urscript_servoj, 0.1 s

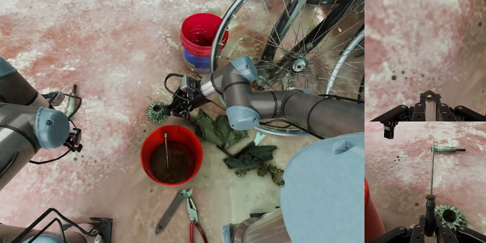R joints 91 -79 129 -140 -45 92, 429 20 110, 0 70 -71, 100 0 -1, 18. L joints 80 -102 131 -106 -104 181, 298 323 126, -27 -21 -94, -14 -96 25, 16. Camera 78 5 765, 42 -4 -91, -5 -100 2
servoj([1.5900, -1.3851, 2.2451, -2.4427, -0.7914, 1.5984]) # right
rq_move(204) # right
servoj([1.3887, -1.7883, 2.2923, -1.8440, -1.8235, 3.1672]) # left
rq_move(210) # left

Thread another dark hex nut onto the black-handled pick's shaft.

rq_move(254) # right
servoj([1.3916, -1.7906, 2.2842, -1.8359, -1.8288, 3.1688]) # left
rq_move(255) # left
